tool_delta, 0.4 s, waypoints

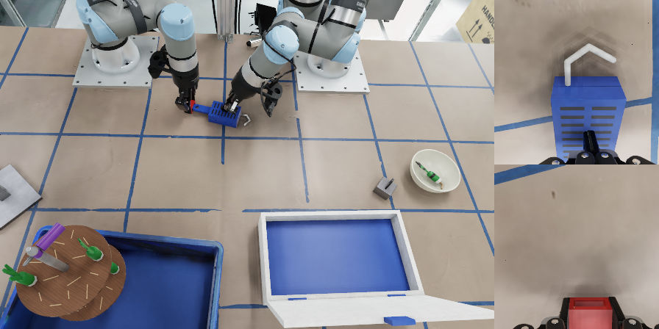R -135 794 668, -1 100 1, 24 0 97, 39. L -20 765 638, -41 90 10, -24 0 -97, 0. Camera 813, 5 86 50, 100 -6 0

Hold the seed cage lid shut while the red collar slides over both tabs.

R492500500500498499461 L502500499500500500501
